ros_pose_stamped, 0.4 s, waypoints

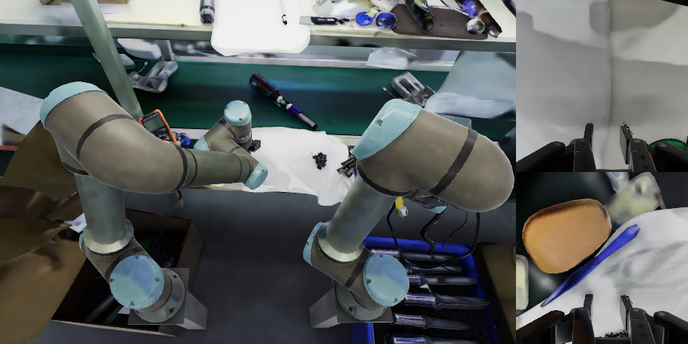R 447 -316 20, 26 33 -91, -79 61 -1, 32. L 507 60 40, 23 -1 -97, 3 100 0, 31. Camera -160 17 1016, 51 -1 -86, -1 -100 1
right_pose: {position: {x: 0.4474, y: -0.3159, z: 0.0196}, orientation: {x: -0.429, y: 0.877, z: 0.093, w: 0.196}}
right_gripper: {position: 0.0316}
left_pose: {position: {x: 0.5070, y: 0.0602, z: 0.0405}, orientation: {x: 0.014, y: 0.993, z: -0.004, w: 0.117}}
left_gripper: {position: 0.0310}

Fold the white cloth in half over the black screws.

right_pose: {position: {x: 0.4476, y: -0.3158, z: 0.0197}, orientation: {x: -0.429, y: 0.877, z: 0.093, w: 0.196}}
right_gripper: {position: 0.0308}
left_pose: {position: {x: 0.5047, y: 0.0583, z: 0.0355}, orientation: {x: 0.013, y: 0.993, z: -0.004, w: 0.115}}
left_gripper: {position: 0.0307}
